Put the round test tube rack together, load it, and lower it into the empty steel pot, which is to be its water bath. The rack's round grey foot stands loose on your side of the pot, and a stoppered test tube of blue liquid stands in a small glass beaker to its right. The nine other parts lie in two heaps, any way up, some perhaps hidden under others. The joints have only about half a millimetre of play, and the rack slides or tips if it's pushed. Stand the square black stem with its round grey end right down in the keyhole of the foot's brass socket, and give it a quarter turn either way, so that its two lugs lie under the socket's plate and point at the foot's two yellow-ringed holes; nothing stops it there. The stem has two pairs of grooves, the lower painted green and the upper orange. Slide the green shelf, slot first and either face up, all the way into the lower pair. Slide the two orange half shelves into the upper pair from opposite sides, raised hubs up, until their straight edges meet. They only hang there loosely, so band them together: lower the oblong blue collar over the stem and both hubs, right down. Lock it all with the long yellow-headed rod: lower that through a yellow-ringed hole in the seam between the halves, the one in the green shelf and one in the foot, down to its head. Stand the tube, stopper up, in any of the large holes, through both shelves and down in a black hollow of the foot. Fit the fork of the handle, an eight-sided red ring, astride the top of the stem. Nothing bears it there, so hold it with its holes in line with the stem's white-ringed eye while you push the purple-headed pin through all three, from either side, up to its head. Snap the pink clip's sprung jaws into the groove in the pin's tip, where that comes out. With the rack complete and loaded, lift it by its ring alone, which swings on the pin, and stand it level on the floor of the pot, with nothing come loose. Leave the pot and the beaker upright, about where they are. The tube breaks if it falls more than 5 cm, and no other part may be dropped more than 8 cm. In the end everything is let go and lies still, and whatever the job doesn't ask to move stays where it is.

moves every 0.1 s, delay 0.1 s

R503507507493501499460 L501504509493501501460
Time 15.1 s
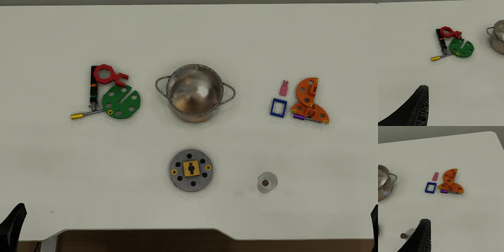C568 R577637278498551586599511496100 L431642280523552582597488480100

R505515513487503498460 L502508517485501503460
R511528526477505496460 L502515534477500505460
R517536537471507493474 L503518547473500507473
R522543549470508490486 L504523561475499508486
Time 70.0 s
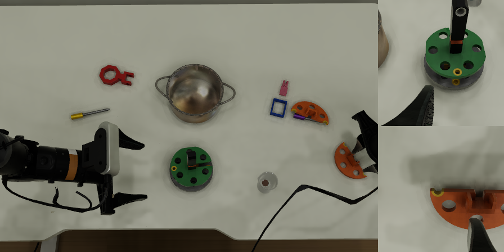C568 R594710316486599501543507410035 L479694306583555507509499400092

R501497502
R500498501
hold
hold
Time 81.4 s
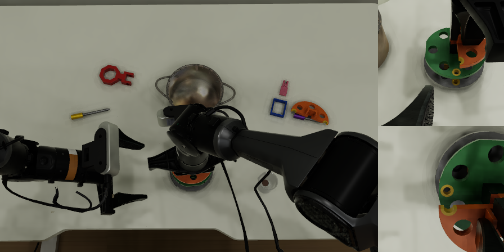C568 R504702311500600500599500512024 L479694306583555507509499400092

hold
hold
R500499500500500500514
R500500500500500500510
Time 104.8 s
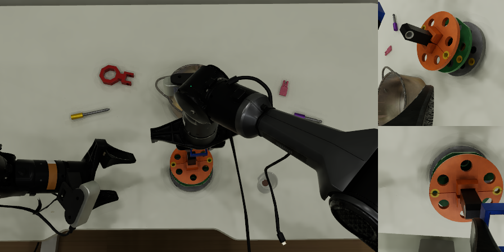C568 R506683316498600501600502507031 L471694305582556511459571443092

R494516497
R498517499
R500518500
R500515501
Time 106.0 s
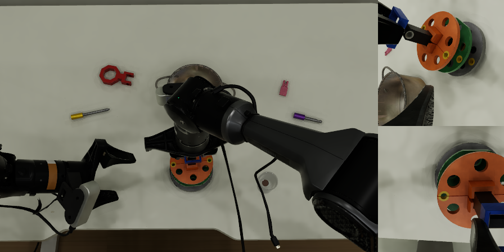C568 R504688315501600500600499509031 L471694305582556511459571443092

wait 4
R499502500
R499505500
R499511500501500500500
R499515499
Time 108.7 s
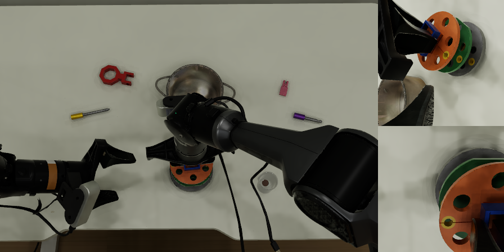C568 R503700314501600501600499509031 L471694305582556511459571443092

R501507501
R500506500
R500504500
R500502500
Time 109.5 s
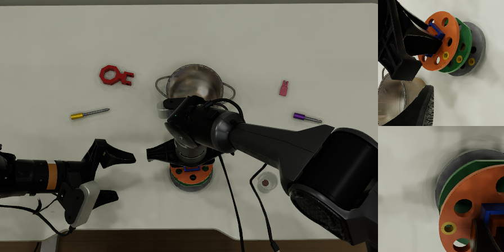C568 R503702314501600501600499509033 L471694305582556511459571443092

R500500500500500500505
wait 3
R500495500
R499491500
R499484500
R498476500
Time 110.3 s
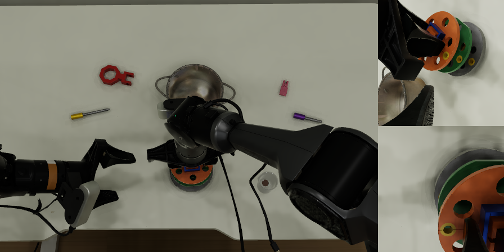C568 R504703314501600501600499509042 L471694305582556511459571443092

R500463500503499504500 L492503508498492503495
R501454499505497506500 L485505517496485505495
R505451499511493510500 L471509528494473509490
R509454499514490512500 L459512537492464512490
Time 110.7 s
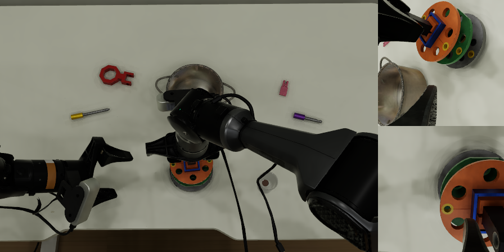C568 R504692315497600505599503510042 L468695307579558516462569438086

R511461500520484516500 L448513539490456513490
R509464503526479519500 L440513538488452513490
R510475500530474519500 L435511530487450511490
R510483497533471518500 L433510523486449509490
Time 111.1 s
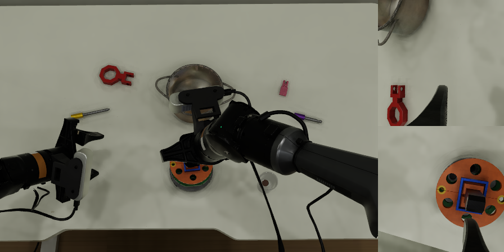C568 R508681313479595523595514528042 L452699319557571541486558420071

R512495489532470515500 L434509513486448505490
R514502484531469512500 L435508505485448503490
R514508480526473509500 L441507497484448499490
R514511478523476506500 L447506491484449497490
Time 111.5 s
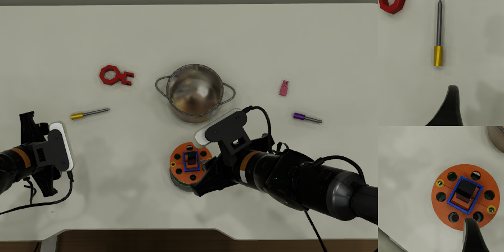C568 R513681309456581540578512561042 L432703323524582552530545415056

R510510482517482504500 L457506488484449493490
R508508487512488503500 L463505487485450490490
R505506492507493501500 L471505486485450488490
R503507493504495500500 L476505485486450487490
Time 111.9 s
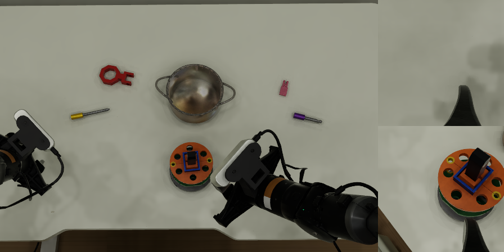C568 R517685302445572543565503576042 L417706317503591542573527438041

R502504496502497500500 L481506485486450487490
R500502498 L483506486486449488491
L486506486486449489495
L487507486485449490500
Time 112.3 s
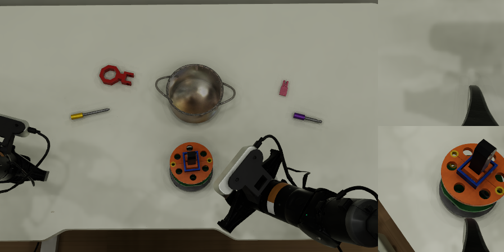C568 R518686301444571543562502578042 L411709311496596526598508484028

L489507487485450491500
L491507489485450491500
L499506494485450489500
L505505498485450488500
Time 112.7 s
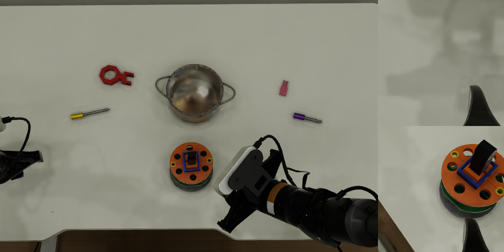C568 R518686301444571543562502578042 L409711307496600508593501537027

L514503506485451484500
L520502512486452481500
L526499523488453478500
L530496531490453475500
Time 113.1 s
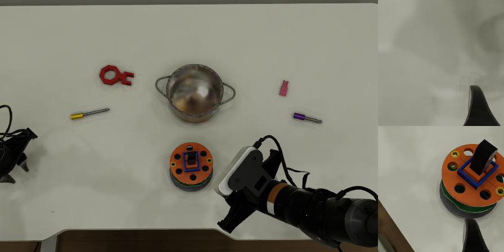C568 R518686301444571543562501578042 L413713309511599493561498579027

L531491543492455473500
L531488550494456471500
L527485553496462472500
L523483551498467474500
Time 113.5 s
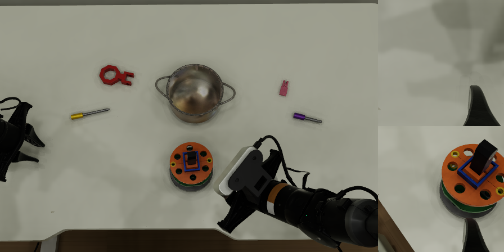C568 R518686301444571543562501578042 L423712321540591497514497599027

L517483543499475479500
L513484536500480482500
L510487529501486486500
L509489525501489488500
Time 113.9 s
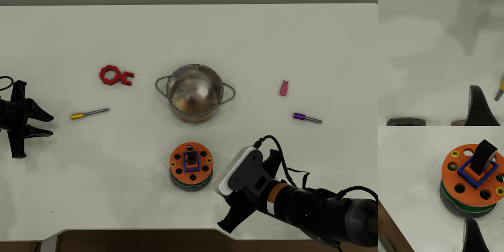C568 R518686301444571543562501578042 L428708334557581509485499599027

L510493520501492491500
L512497517501494492500
L513500513501497494500
L513502510501499496500
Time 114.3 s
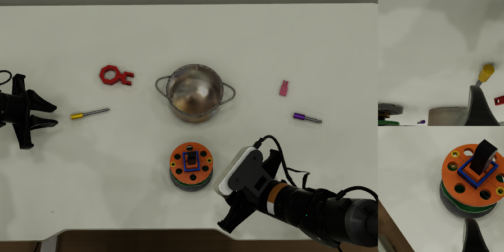C568 R518686301444571543562501578042 L430708340562577515475501597027

L511500508501500497500
L507498506
L504496506
L503495506
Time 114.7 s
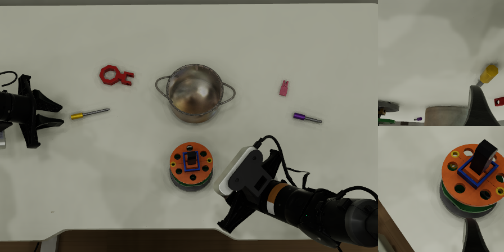C568 R518686301444571543562501578042 L432710340564576515474503596027

L503495506
L503495506
L503496504
L502497502
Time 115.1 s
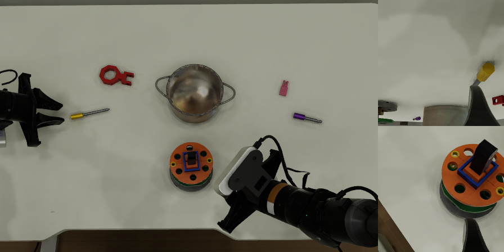C568 R518686301444571543562501578042 L433709341564576516474502596027

L502498501
L501498500
L501498500
hold
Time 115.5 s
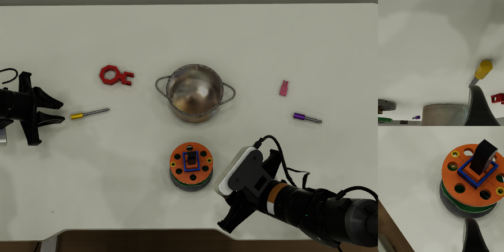C568 R518686301444571543562501578042 L433709342564575516474502597027

hold
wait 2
L503503501
L506506502501500501500
L509510503
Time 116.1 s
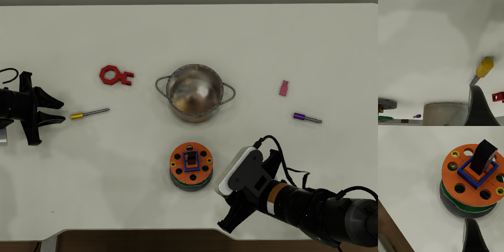C568 R518686301444571543562501578042 L434708342565575516475501597027

L510515503500499502500
L510519502499499503500
L511520502499499503500
L509518501
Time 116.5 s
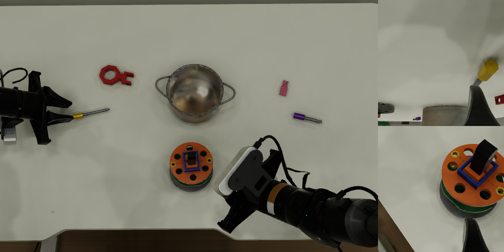C568 R518686301444571543562501578042 L438711343564575517475500597027

L507516501
L504514501
L503512501
L501509501
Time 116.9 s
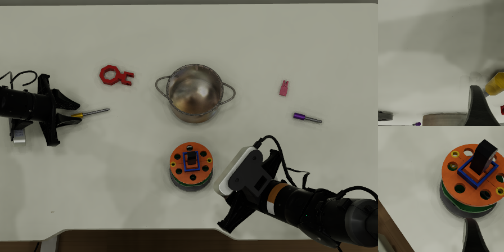C568 R518686301444571543562501578042 L441715344564575516475500597027

L499506501
L498505500500499502495
L497505500500499502495
L497505500499499502490
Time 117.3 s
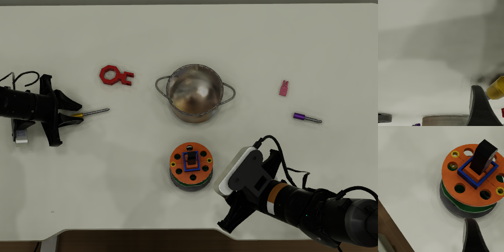C568 R518686301444571543562501578042 L441716344564575516475500597024

L498505499499499501490
L498504499499499501490
L499503499499499501492
L499501499500499500494
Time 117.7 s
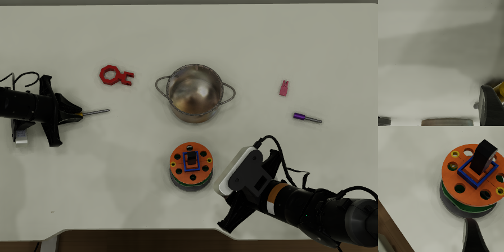C568 R518686301444571543562501578042 L441717344563576517475500597011

L499501499500499500495
L500501499500500500495
L500501498499500500495
L500498498499500500505
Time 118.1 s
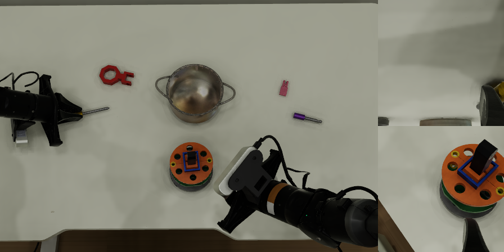C568 R518686301444571543562501578042 L441717344563576517474500597010

L500496498
L500490498
L500484498
L501478499
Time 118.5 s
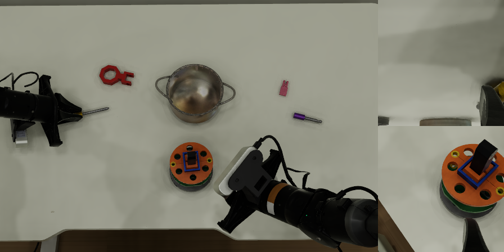C568 R518686301444571543562501578042 L441716344562576517473500596011

L501475499
L502476499
L503477498
L504483497
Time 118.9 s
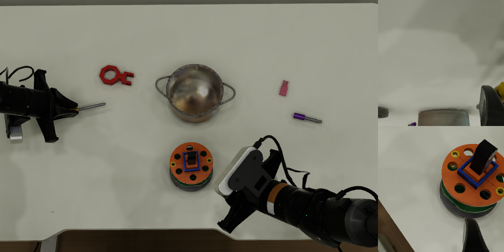C568 R518686301444571543562501578042 L440710344561577518473499596011

L504488497
L504492497
L504493498
L504493498
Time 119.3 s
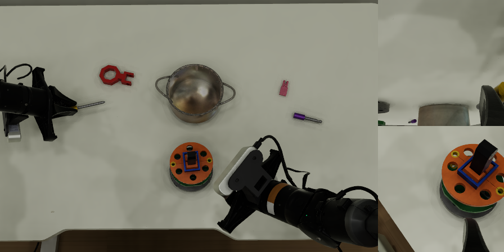C568 R518686301444571543562501578042 L440709344561577518473500596011

L504493498
L503494498
L502497499
hold
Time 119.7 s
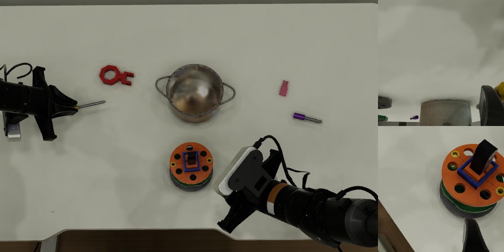C568 R518686301444571543562501578042 L441707344562576517474500596011

hold
hold
L502499495501506505500
L505499489503513510500
L506498483506522518500
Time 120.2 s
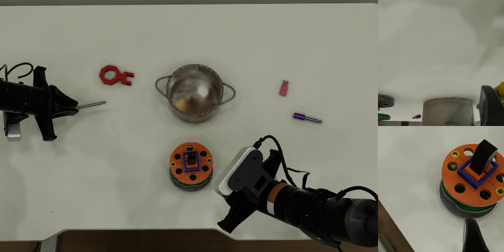C568 R518686301444571543562501578042 L441706343562577515477499597011

L506498480508528524500
L503496483512533529500
L501493487515535531500
L500489494519536531500
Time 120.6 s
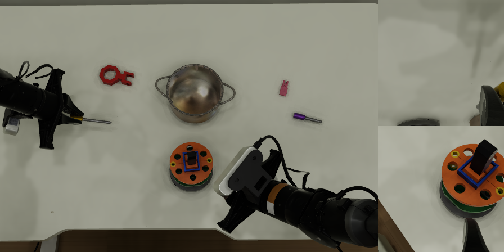C568 R518686301444571543562501578042 L444705335545589505512488599011

L500485501522536530500
L505480509525537527500
L510476514527537525500
L519473516530538521500
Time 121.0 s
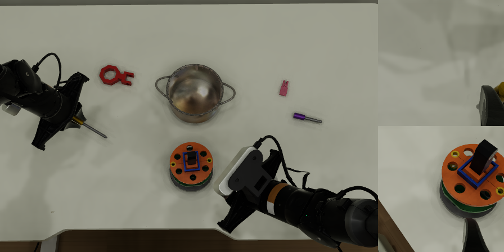C568 R518686301444571543562501578042 L445700333520597512556478580011

L527470516531539518500
L538469512530541513500
L546468509530542510500
L554470500528544507500
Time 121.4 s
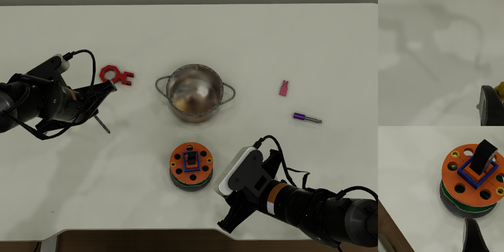C568 R518686301444571543562501578042 L453692334513593534588473539011

L559472493528546506500
L561475483527548505500
L561477476526548505500
L558480470525547504500
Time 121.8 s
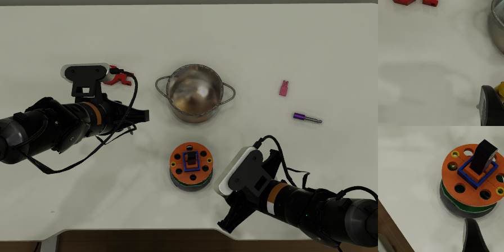C568 R518686301444571543562501578042 L470685330529584547596476484011

L555482466524546504500
L547486467522540503500
L540488469520535502500
L530492476516526500500
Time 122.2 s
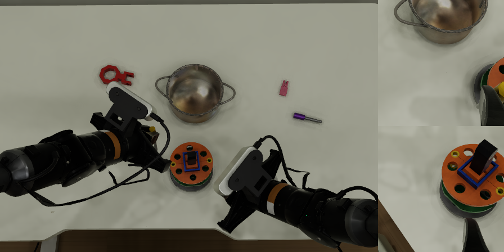C568 R518686301444571543562501578042 L484682318548576545576490436011

L522494483512518499500
L516499492509511498500
L512503497507507497500
L509506501505504497500
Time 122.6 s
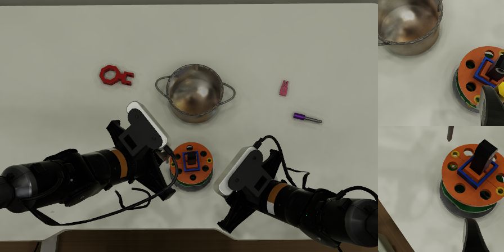C568 R518686301444571543562501578042 L490682312555572542561498421011

L506508502503502497500
L505504503502501497500
L505501504502500497500
L505498505502500498500
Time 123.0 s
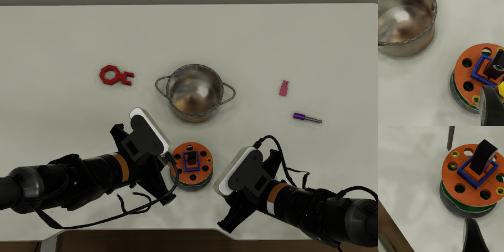C568 R518686301444571543562501578042 L490685311557571541559499420011

L505498505502500498500
L505497505502500498500
L504497505502500498500
L504497505502500497500
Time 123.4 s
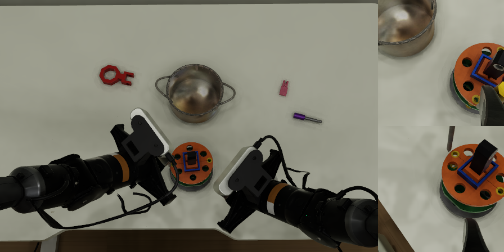C568 R518686301444571543562501578042 L490685311557571541559499419011

L504496504502500498500
L503497503
L501498502
hold
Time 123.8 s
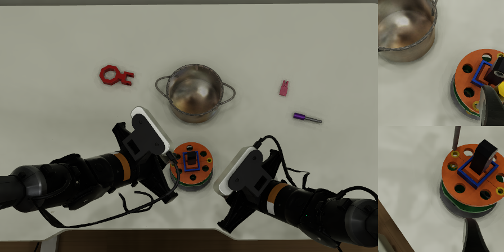C568 R518686301444571543562501578042 L491685312558570542559499419011

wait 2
L501501500
L501502499501500500500
L501503499
L501503498
